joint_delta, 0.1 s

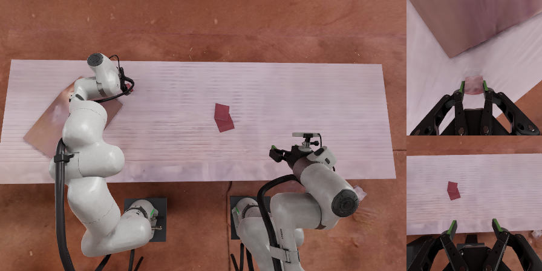R joints -3 -63 -7 -161 -4 126 -6, 344 -362 381, 46 -1 -89, 1 -100 2, 91. L joints 10 48 -2 -82 0 130 -112, 720 410 36, 1 -2 -100, 85 53 0, 50. Camera 295 3 1132, 13 -5 -99, -1 -100 5

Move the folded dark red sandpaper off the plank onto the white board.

L497518507521508493498488
